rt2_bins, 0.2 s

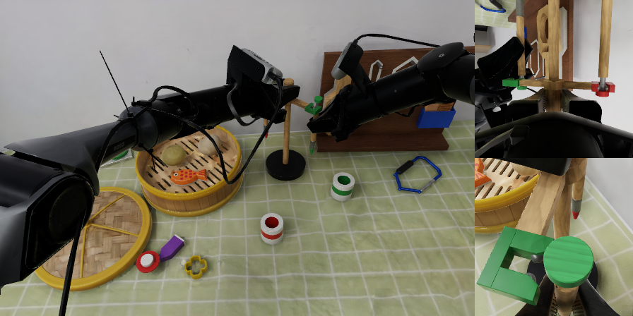R 511 -103 136, 35 69 -64, 89 -45 0, 9. L 536 -53 199, 50 -85 -18, 86 51 0, 19. Camera 18 20 539, 71 4 -70, -1 -100 -7

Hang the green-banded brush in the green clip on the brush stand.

0 127 130 128 128 128 128 255 128 128 128 128 128 128 240
